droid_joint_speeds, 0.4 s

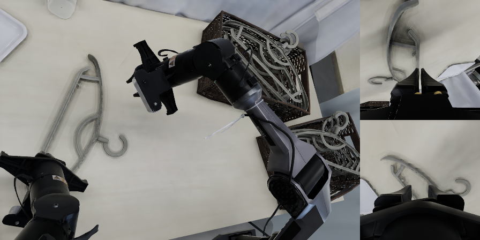R joints 32 127 -115 16 67 -97, 405 23 142, 9 34 -94, -81 -52 -27, 29. L joints -40 84 -26 62 27 112, 254 205 64, 53 8 -85, 33 90 29, 7. Camera 162 206 684, 26 -45 -85, -8 -89 45

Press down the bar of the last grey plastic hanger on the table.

[0.34, 0.30, -0.05, 0.04, -0.20, -0.47, 0.70, -0.01, 0.00, 0.02, 0.08, -0.02, -0.16, 0.93]
